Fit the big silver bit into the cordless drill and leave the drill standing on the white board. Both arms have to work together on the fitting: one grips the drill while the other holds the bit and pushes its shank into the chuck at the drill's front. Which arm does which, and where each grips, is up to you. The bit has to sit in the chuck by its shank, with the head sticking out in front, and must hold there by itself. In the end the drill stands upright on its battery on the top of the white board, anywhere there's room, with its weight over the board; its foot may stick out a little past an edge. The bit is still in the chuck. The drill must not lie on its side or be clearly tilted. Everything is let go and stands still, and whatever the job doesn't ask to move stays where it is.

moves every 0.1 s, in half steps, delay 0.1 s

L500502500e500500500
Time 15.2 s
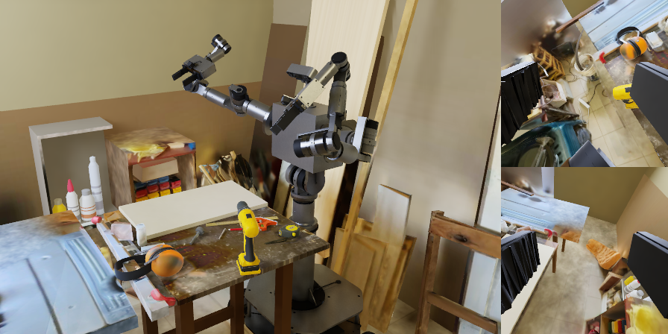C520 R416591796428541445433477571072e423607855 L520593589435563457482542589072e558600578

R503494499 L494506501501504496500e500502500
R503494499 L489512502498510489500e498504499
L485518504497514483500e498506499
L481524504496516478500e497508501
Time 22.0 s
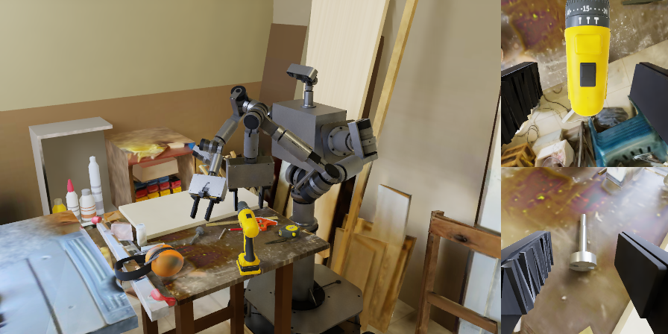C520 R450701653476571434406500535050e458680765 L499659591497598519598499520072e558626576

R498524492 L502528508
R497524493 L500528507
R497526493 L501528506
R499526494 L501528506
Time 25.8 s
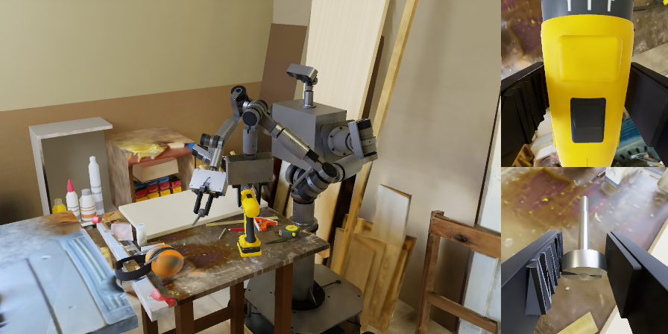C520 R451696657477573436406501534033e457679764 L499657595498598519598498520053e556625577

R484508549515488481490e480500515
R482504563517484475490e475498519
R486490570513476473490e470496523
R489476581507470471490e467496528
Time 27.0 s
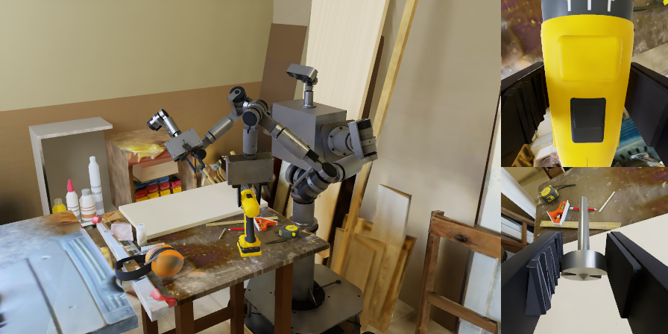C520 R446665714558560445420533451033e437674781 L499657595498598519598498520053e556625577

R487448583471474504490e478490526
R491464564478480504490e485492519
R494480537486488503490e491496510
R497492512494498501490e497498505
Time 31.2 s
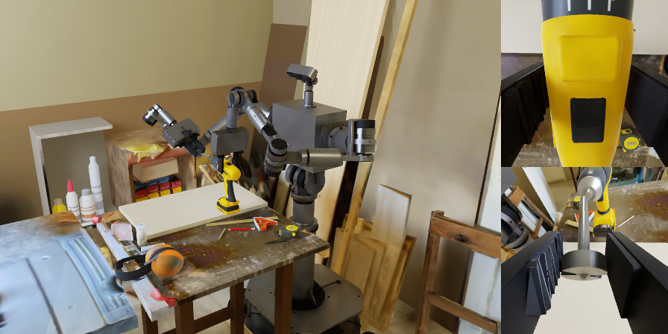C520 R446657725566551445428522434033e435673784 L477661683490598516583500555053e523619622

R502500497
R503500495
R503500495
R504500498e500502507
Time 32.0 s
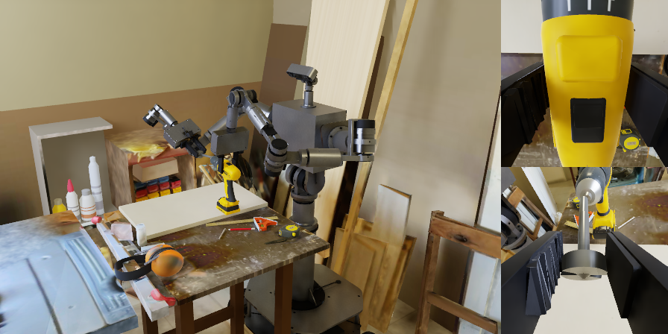C520 R447657723566551445428521434033e435674784 L477661683490598516583500555053e523619622

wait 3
R503498495500502500490
R508498491
R507500493
R504502493
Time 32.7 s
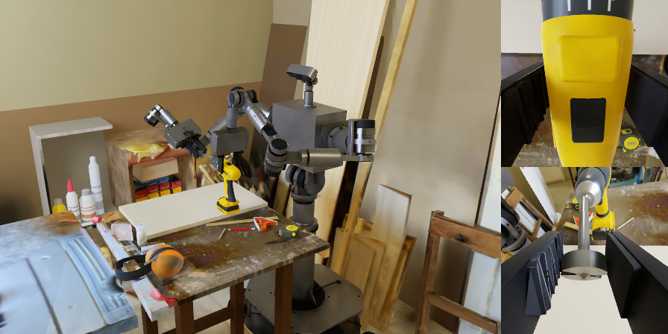C520 R448657722565551444427521435033e436674784 L477661683490598516583500555053e523619622

R499504494
R497504493
R497504493502502501490
R498506496
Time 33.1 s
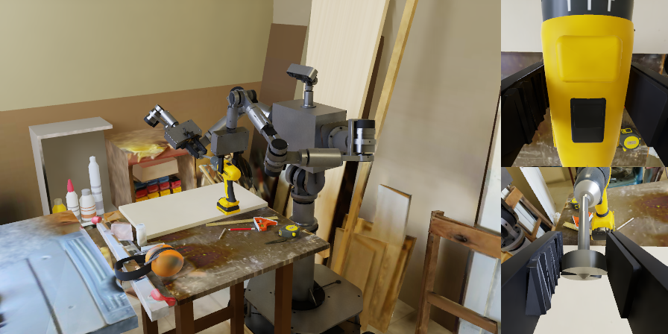C520 R448658721565552444427521435033e436674783 L477661683490598516583500555053e523619622

R504498501507508504490
R511492502513516509490
R514488500512518511490
R517486500512516511490
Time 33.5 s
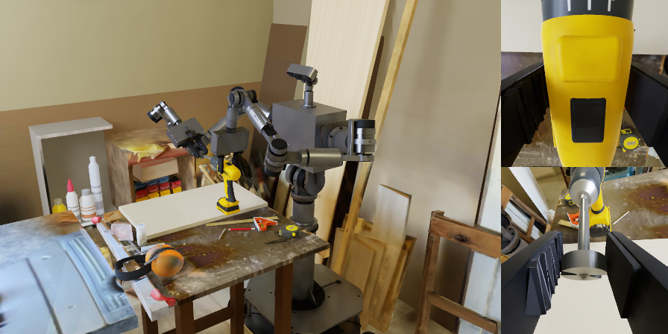C520 R450656721557559442420522444033e436673782 L477661683490598516583500555053e523619622

R510492499507508507490
R501496498
hold
hold
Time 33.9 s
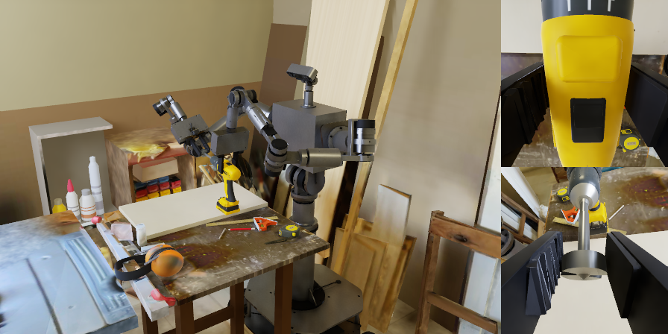C520 R451655721552563442417521448033e435672780 L477661683490598516583500555053e523619622

R502500497
R504500493
R504502493
R506502494
R505500496
R503500495
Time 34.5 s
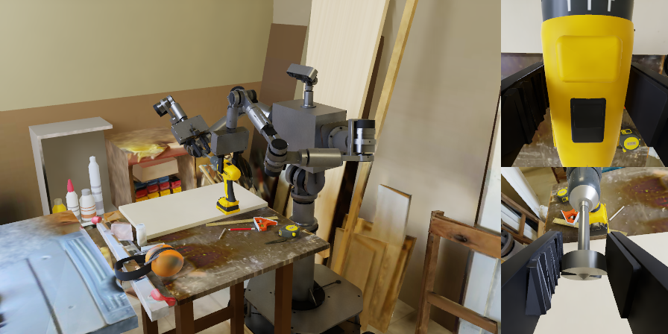C520 R452656720552563442417521448033e436672780 L477661683490598516583500555053e523619622

R502500497
R502500497
R503500495
R503500495
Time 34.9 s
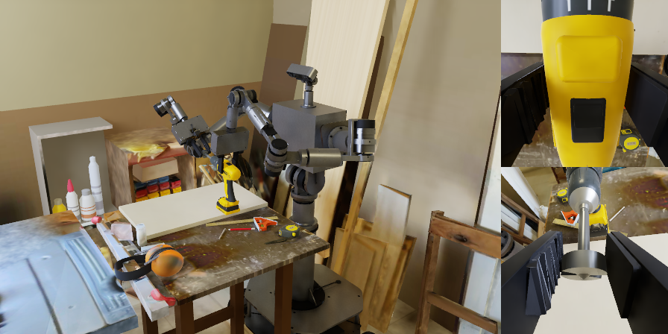C520 R453656719552563442417521448033e436672779 L477661683490598516583500555053e523619622

R502500497e494500508
R502500497e494500508
R502502497
R502500497
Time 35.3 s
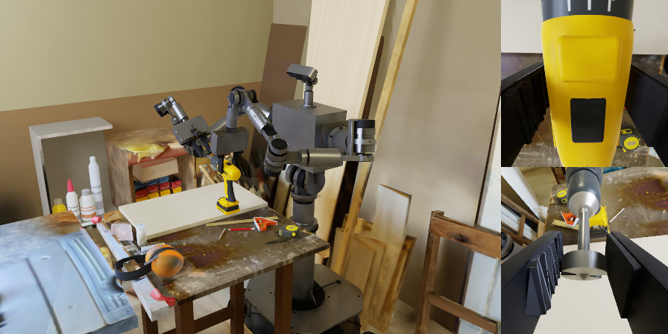C520 R454656717552563442417521448033e436672780 L477661683490598516583500555053e523619622

R502500497
R502500497
R502500497
R502500497
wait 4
R500500500500500500527
R501500498500500500527
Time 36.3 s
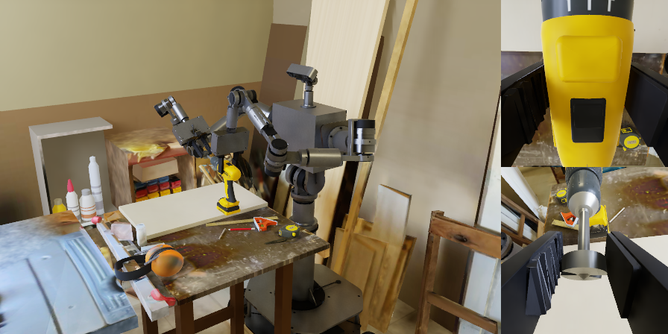C520 R454656717552563442417521448042e436672779 L477661683490598516583500555053e523619622

R501500498500500500518
hold
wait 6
R470488530501500498500e480488515
R410456601e439456548
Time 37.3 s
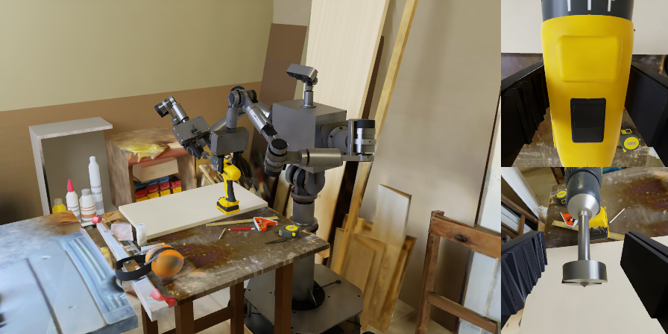C520 R452655719553563443417522448060e433669782 L477661683490598516583500555053e523619622

R379428655e415430573
R408434633e435438565
R460468560e472470531
R492492512
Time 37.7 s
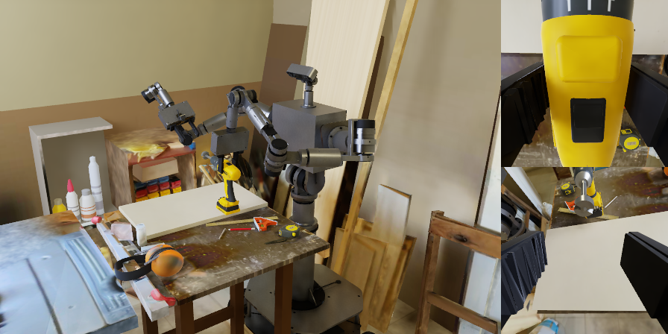C520 R434644743552563443417522449060e422661791 L477661683490598516583500555053e523619623

hold
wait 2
L497506512e498494506
L492516540499504494490e494474527
L481526567498506492490e489450555
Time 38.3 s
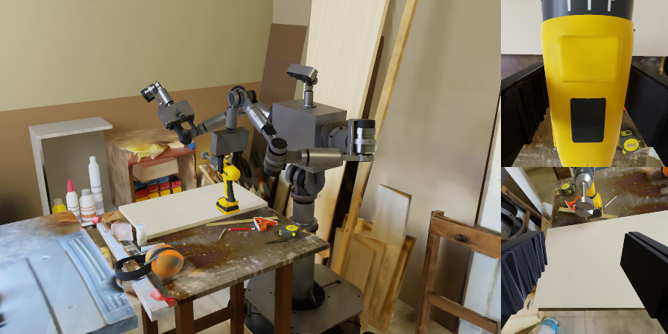C520 R434644743552563443417522449060e422660792 L476663686492598516584498555053e523616626

L462526574e492438572
L446518565499498502490e497436575
L442506547500494507490e503446567
L456496526499494509490e503466543
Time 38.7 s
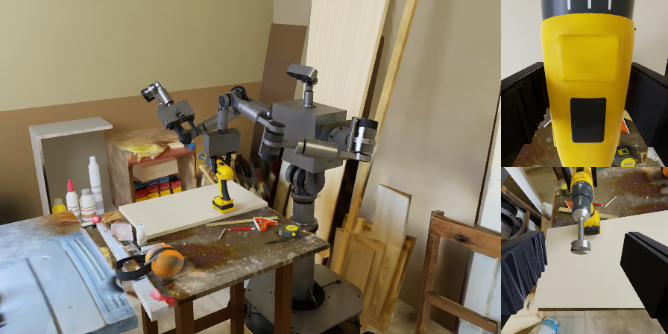C520 R434644743552563443417522449060e422660792 L467667701492598517584498555053e522606638

L482496509e502486518
hold
hold
hold
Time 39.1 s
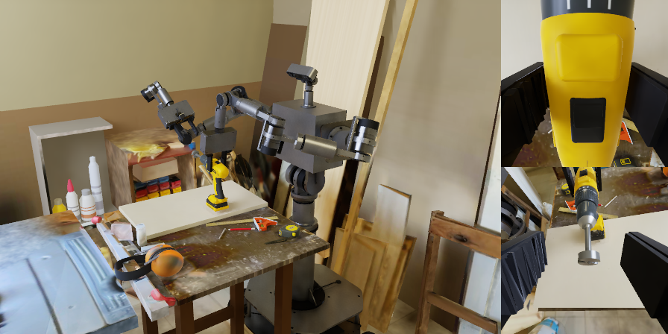C520 R434644743552563443417522449060e422660792 L465667702490598516583500556053e522603642

hold
L498504499
L500508500
L500508500
L500506500
L500506500
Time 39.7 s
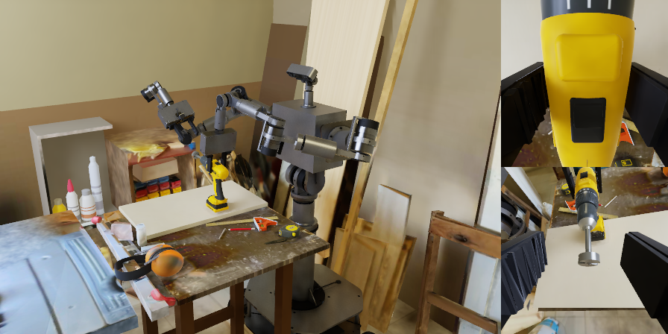C520 R434644743552563443417522449060e422660792 L464668702490598516583500555053e522604642

L500506500
L499504497
L501504498
L500504500
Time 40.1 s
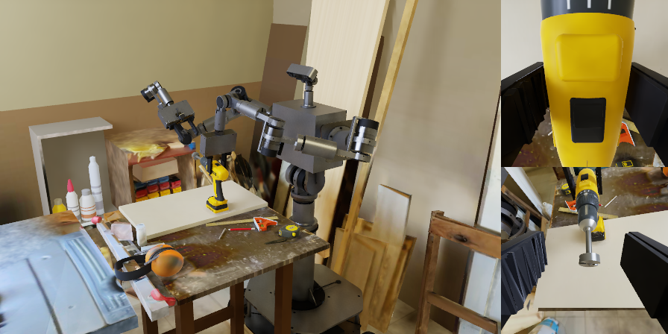C520 R434644743552563443417522449060e422660792 L464669702490598516583500555053e522604641

L500504500e503488499
L500506500e503488499
L499504497
L498504499
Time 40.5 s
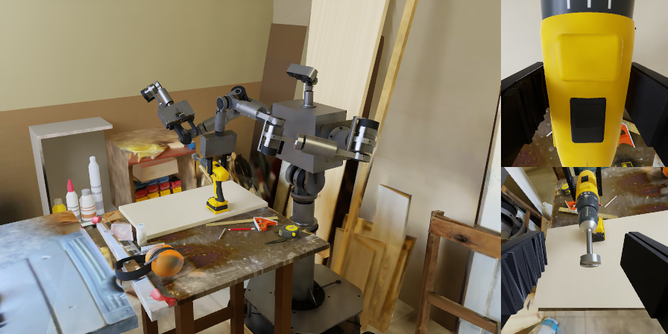C520 R434644743552563443417522449060e422660792 L465670702490598516583500556053e522603641

hold
L500504500
L500504500
L500506500
L500504500
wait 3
L501502498500500500520
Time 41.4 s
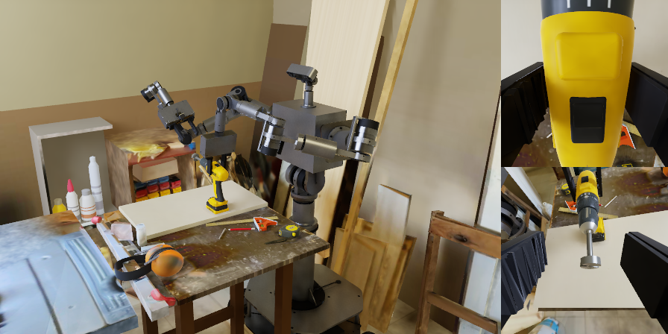C520 R434644743552563443417522449060e422660792 L464670703489598517583500555053e522603641

L500502500500500500520
L500500500500500500512
hold
hold
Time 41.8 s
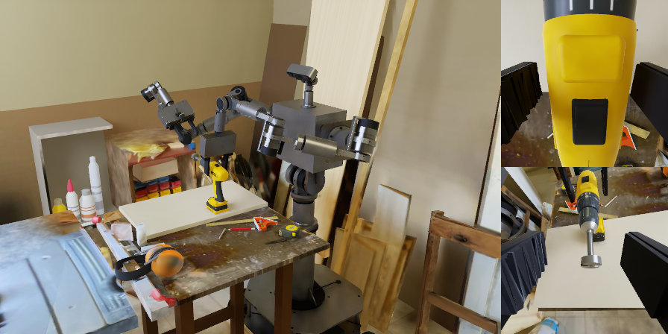C520 R434644743552563443417522449060e422660792 L464670702489598517583500556073e522603641

hold
L501488498
L501476498
L501472498
L501472498
L499472497
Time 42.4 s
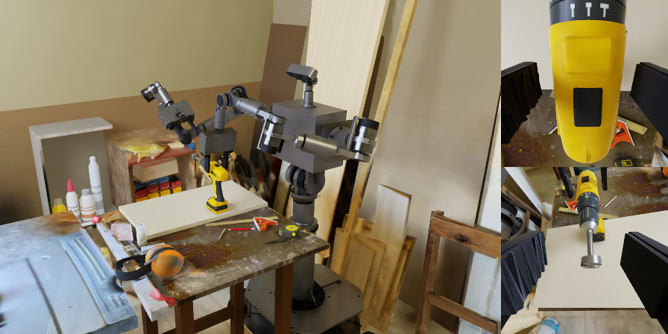C520 R434644743552563443417522449060e422660792 L464665702489598516583500556073e523601641

L501470498
L501470498
L501470498
L501472498
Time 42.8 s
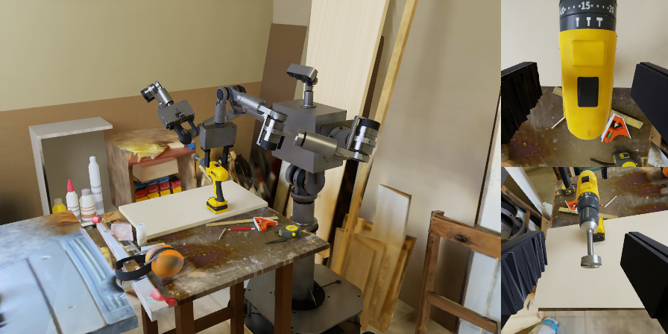C520 R434644743552563443417522449060e422660792 L464660701489598516583500556073e523598642

L501472498
L501472498
L501470498e508474506
L501482498e507480504
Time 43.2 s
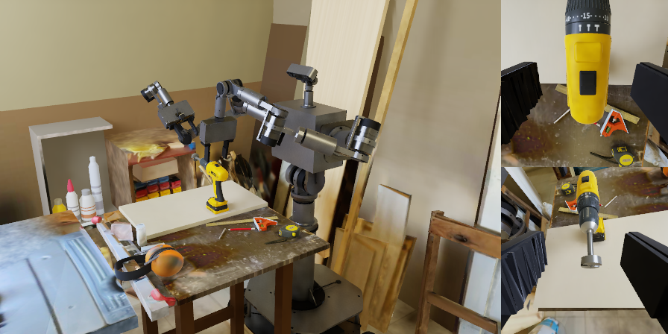C520 R434644743552563443417522449060e422660792 L465653701490598517583499555073e524595643

L499494497
hold
hold
hold
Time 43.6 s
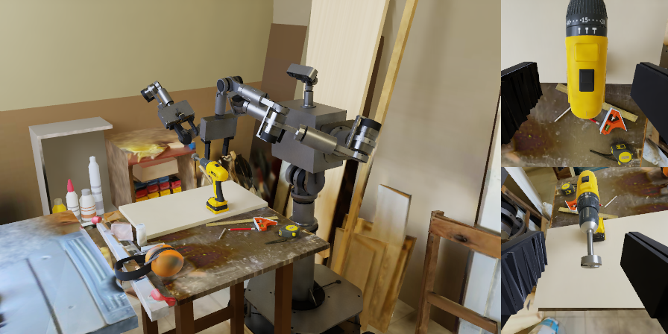C520 R434644743552563443417522449060e422660792 L465652701489598517583500556073e525593643

hold
hold
hold
hold
